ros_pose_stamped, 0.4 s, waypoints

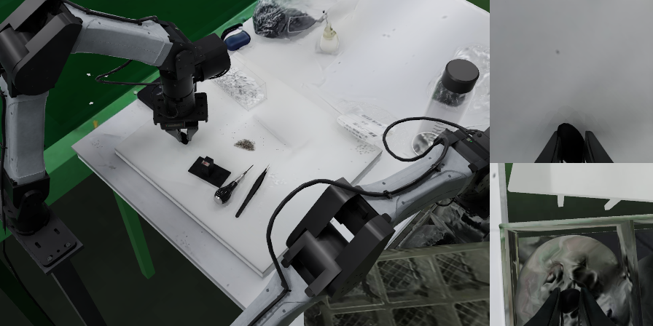R 583 -312 74, 47 -8 -88, -2 -100 8, 14. L 328 182 19, -1 0 -100, 77 -63 0, 17. Camera -75 -420 960, 39 41 -82, 72 -69 0
right_pose: {position: {x: 0.5830, y: -0.3122, z: 0.0745}, orientation: {x: 0.970, y: -0.002, z: 0.240, w: 0.041}}
right_gripper: {position: 0.0141}
left_pose: {position: {x: 0.3277, y: 0.1817, z: 0.0191}, orientation: {x: -0.904, y: -0.428, z: 0.003, w: 0.001}}
left_gripper: {position: 0.0166}

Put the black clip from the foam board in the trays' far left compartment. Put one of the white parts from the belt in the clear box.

right_pose: {position: {x: 0.5855, y: -0.3179, z: 0.0689}, orientation: {x: 0.969, y: 0.003, z: 0.246, w: 0.039}}
right_gripper: {position: 0.0261}
left_gripper: {position: 0.0281}
